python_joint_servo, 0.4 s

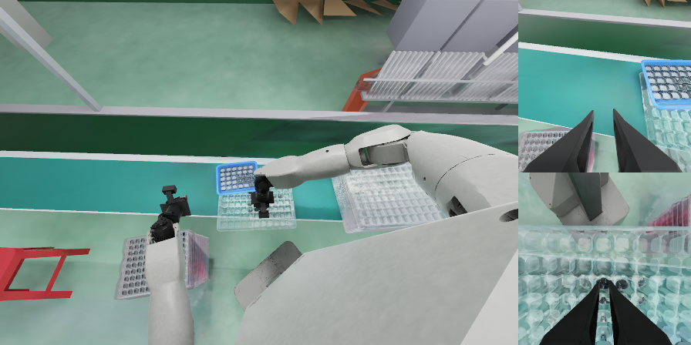R joints -34 -44 80 88 26 12 61, 364 -145 33, -27 20 -94, 58 81 0, 15. L joints 1 19 -20 -90 8 34 15, 592 118 143, 65 -39 -65, -52 -86 0, 29. Torso joints -158. Base. Head -38 63. Camera 185 10 900, 35 -27 -89, -62 -78 -1
right.servo_j([-0.586, -0.774, 1.402, 1.532, 0.461, 0.212, 1.073])
right.gripper.move(0.015)
left.servo_j([0.019, 0.328, -0.345, -1.573, 0.143, 0.597, 0.259])
left.gripper.move(0.029)
torso.move(-0.158)
base.move(0.000, 0.000, 0.000)
head.move(-0.660, 1.102)

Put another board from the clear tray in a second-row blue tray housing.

right.servo_j([-0.583, -0.770, 1.404, 1.523, 0.465, 0.212, 1.067])
right.gripper.move(0.000)
left.gripper.move(0.030)
head.move(-0.660, 1.103)
